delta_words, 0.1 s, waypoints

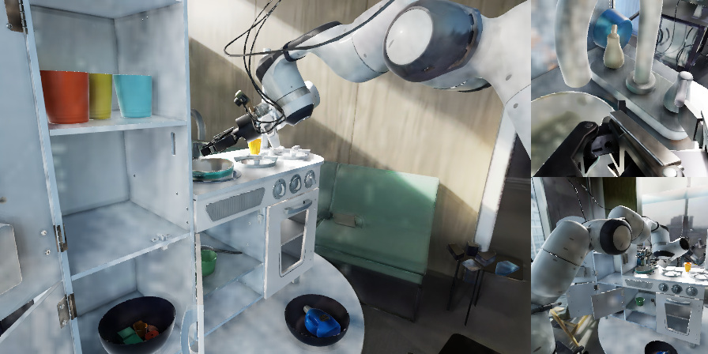R -163 176 895, -87 48 -8, -8 1 100, 52. Camera 672, 1 27 96, 100 -4 0

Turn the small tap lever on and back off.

R left 3 up 7 near 2 tipleft 2 close 1
